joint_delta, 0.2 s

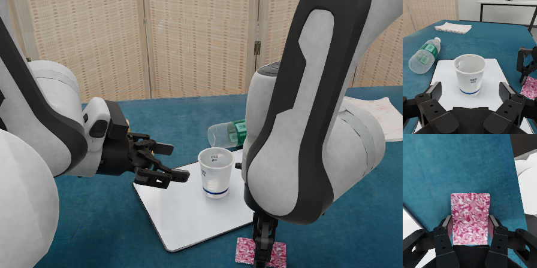R joints 24 9 3 -169 -9 178 96, 274 -93 16, 1 0 -100, -97 26 0, 50. L joints 30 18 -33 -150 -100 127 121, 417 44 102, 26 -88 -40, -96 -29 0, 85. Camera -158 51 522, 85 -8 -53, -9 -100 0

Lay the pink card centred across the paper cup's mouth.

R487495511499501491495460 L500500500500500500500501
